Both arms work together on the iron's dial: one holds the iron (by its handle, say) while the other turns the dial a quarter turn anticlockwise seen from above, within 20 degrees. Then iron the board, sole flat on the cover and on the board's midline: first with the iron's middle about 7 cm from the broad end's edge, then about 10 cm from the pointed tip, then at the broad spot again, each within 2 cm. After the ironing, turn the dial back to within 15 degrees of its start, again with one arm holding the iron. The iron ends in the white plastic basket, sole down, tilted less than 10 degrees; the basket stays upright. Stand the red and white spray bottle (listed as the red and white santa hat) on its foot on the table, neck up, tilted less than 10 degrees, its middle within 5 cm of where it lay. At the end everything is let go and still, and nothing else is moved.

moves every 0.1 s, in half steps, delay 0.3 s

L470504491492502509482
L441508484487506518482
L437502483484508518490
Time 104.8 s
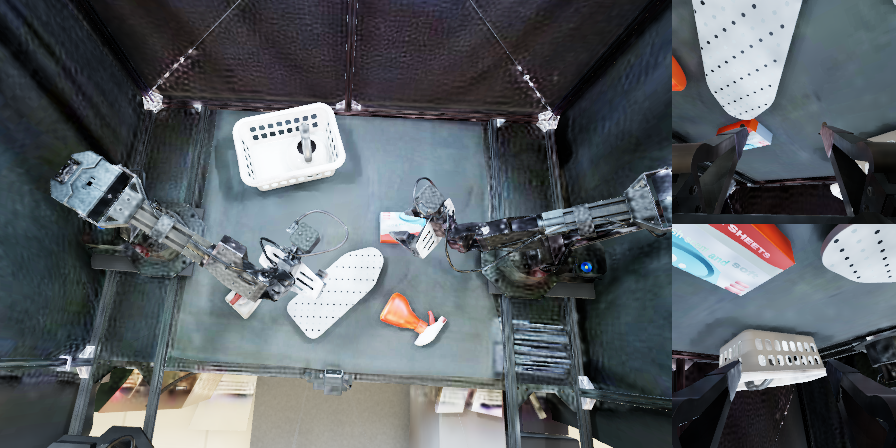C572 R537732325433564537441484421062 L485729299540584536420512559062

L431496480482508516500
L424498479480508519500
L433496479484506518500
L431498480482506519500
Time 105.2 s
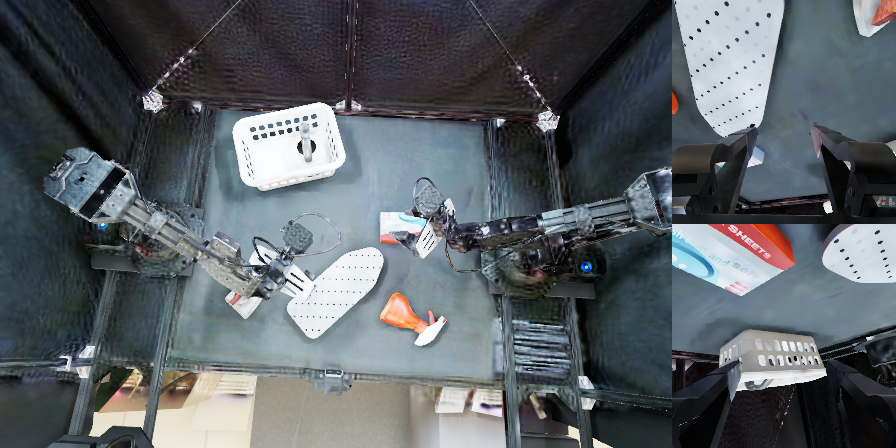C572 R537732325433564537441484421062 L475732296531591528421508561045

L424500479481508521500
L433500482482508519500
L433502479481506518500
L433504479482506516500
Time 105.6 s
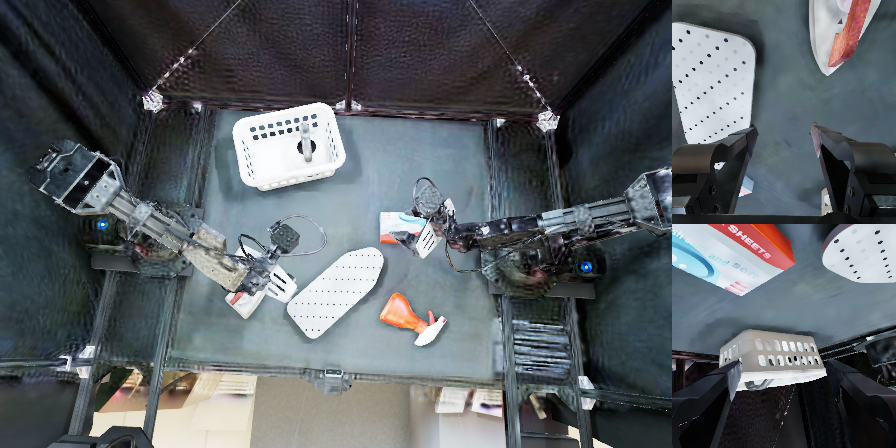C572 R537732325433564537441484421062 L463733293520597517423505563045

L437504480482506516500
L456502486489506512500
L468508490492504509500
L474516493493504507500
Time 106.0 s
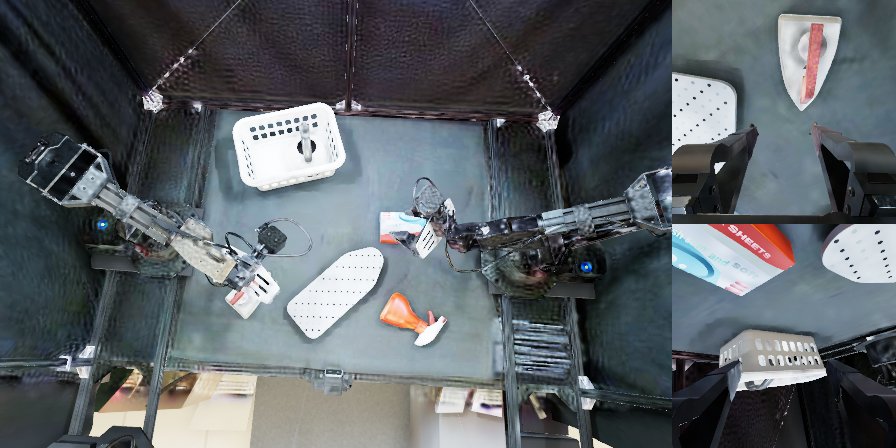C572 R537732325433564537441484421062 L452734290510599507425503566045

L477516490493504505500
L481514491493502505500
L486510492494502503500
L488508495494502503500
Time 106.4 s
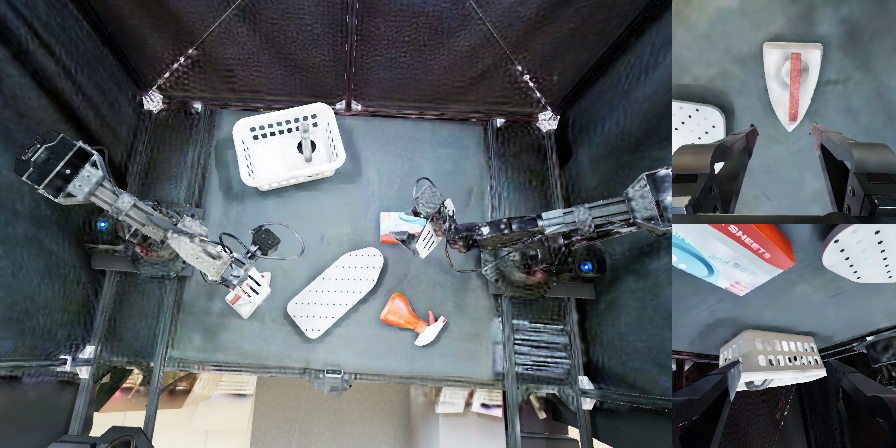C572 R537732325433564537441484421062 L447736289504600503425501567045

L488508495
L487508493496502502500
L488508495497502503500
L491504495
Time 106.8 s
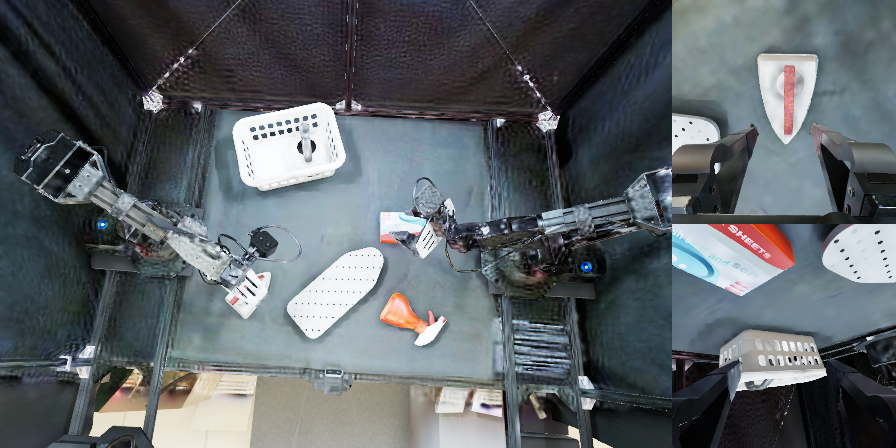C572 R537732325433564537441484421062 L445738288502600501426501567045

L497500497
hold
hold
L497522497
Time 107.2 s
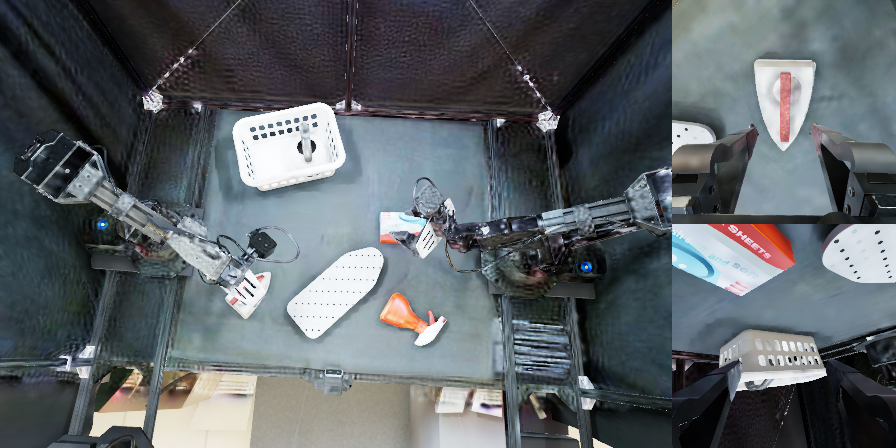C572 R537732325433564537441484421062 L443739288501600500426501567045

L497546497497504500500
L497560497
L499562499
L499540499
L499520501
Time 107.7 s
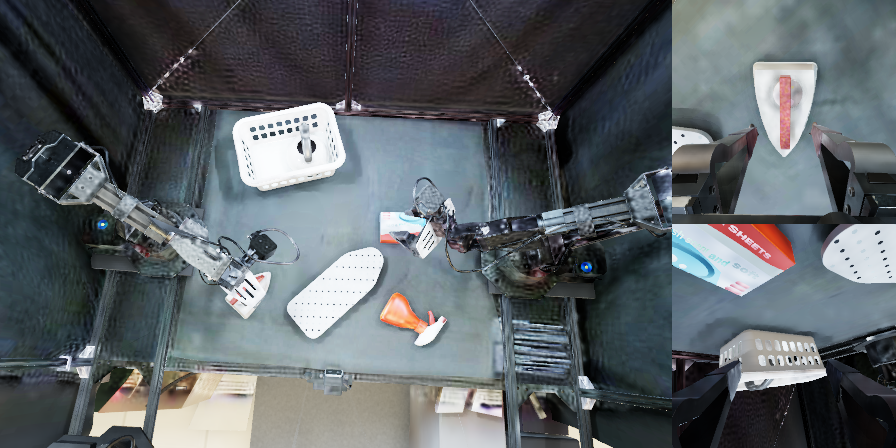C572 R537732325433564537441484420062 L443745288502600498427502569045

L499508501
L499506501
L497504500
L499504501
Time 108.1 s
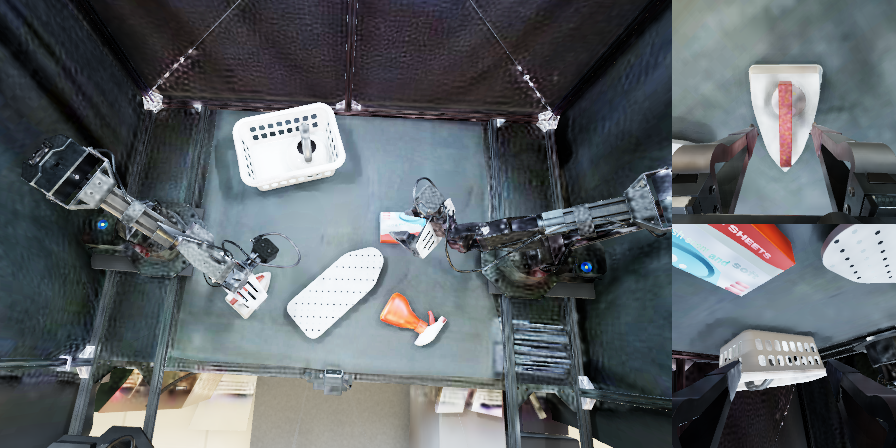C572 R537732325433564537441484420062 L443749288502600498427503569045

L497504500501500501460
L499504501501498501460
L500500500500498500469
L500500500500500500488
L501500501500498500491
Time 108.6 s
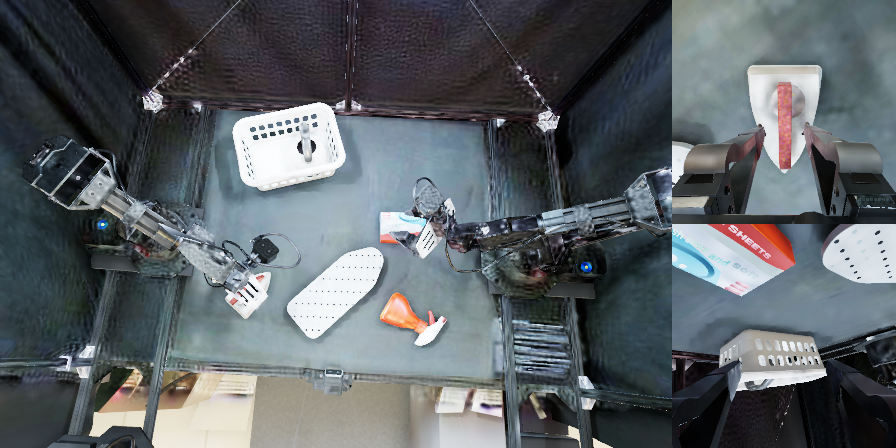C572 R537732325433564537441484420062 L443750288501600498427502569011

L500500500500500500491
L500500500500500500491
L501476501497492500491
L501452501496484499491
L512436505490472496491
L523432510487462493491
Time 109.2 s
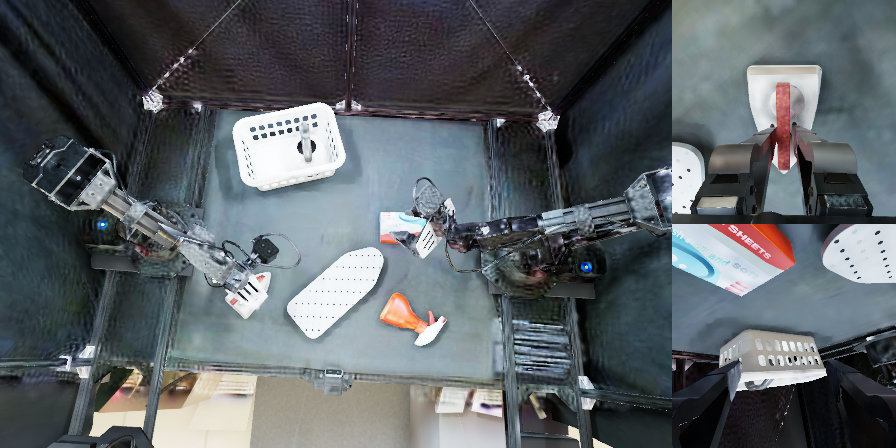C572 R537732325433564537441484420062 L442750288500600499427501568009

L532436519484456491491
L536442523484456491491
L542444525484456491491
L542448528484456491491
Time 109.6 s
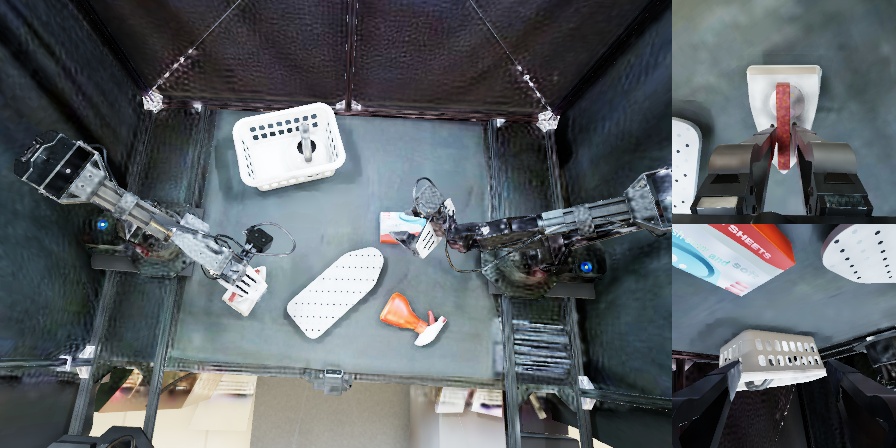C572 R537732325433564537441484420062 L443742290501600494415504552009

L542450531484454491491
L542450531484454491491
L544450532484456491491
L545450534484456491491
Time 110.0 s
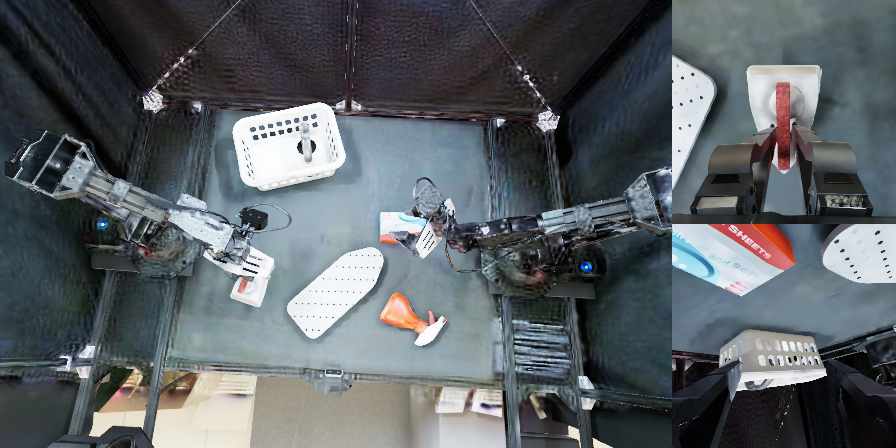C572 R537732325433564537441484420062 L449735295506599487404509527009

L544452535484456491491
L545452534485456489491
L545452534485456489491
L545452536485456489491
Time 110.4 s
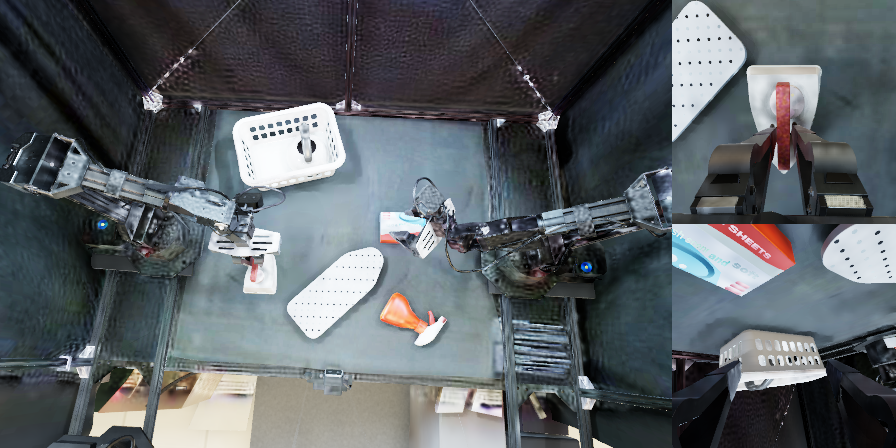C572 R537732325433564537441484420062 L455730301512598481401512500009

R486474503506504497500 L541454532487460491491
R471448505510510493500 L537458528488466492491
R458430507514514491500 L534460526490470491491
R468448503508510494500 L526466516493480490491
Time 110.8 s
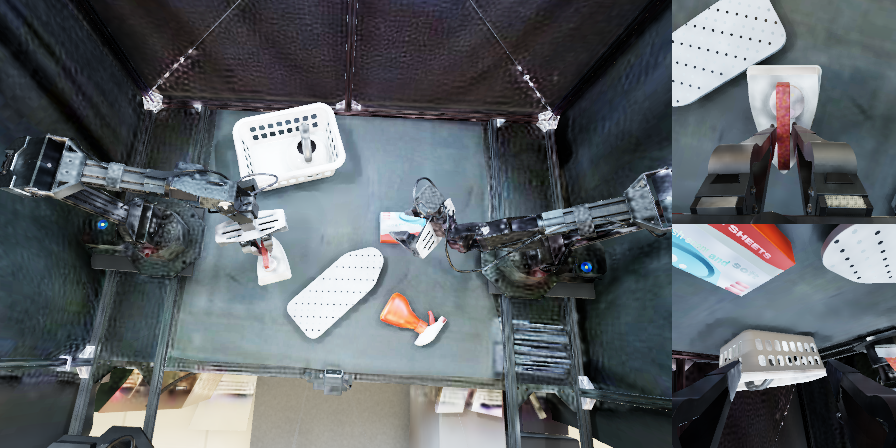C572 R537731325434564538441486421062 L461725307519596479404513473009

R468448503508510494500 L526468519494480492491
R459436506511510494500 L528466517493478490491
R452424505512512492500 L532462524490472491491
R463444502507510495500 L526466519493478490491
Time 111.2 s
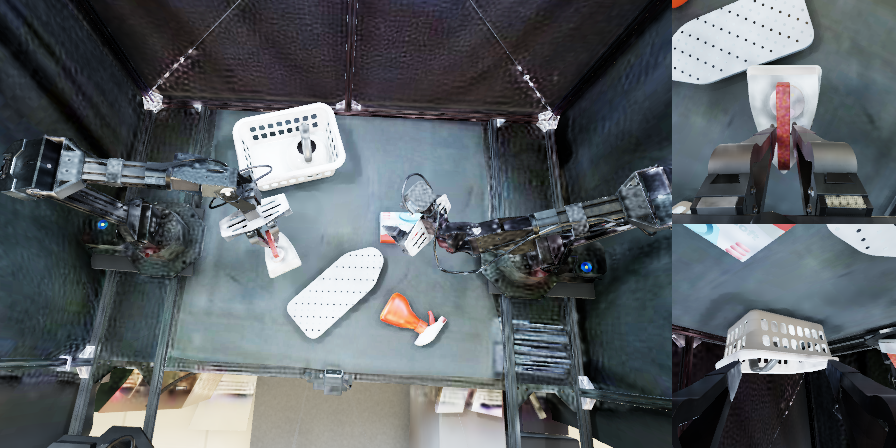C572 R531722327440565547435495424062 L464722310523595478409512460009

R462446500508510497500 L528466520494478492491
R452438502511510494500 L529464519493476490491
R442428501514512494500 L532462524491472492491
R459446500510510495500 L526470519494480492491
